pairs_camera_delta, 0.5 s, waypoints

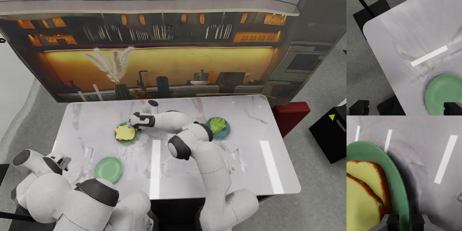R -245 98 1369, -43 62 65, 84 1 54, 13. L -579 315 975, 2 54 84, 45 -75 48, 78. Camera 1219, -2 -55 -84

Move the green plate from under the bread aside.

R: position x=-5 y=+1 z=+8 rotation rx=+0.8 ry=+0.8 rz=+0.7 grip=-2 | L: position x=-1 y=+1 z=+0 rotation rx=-0.1 ry=-0.1 rz=-0.3
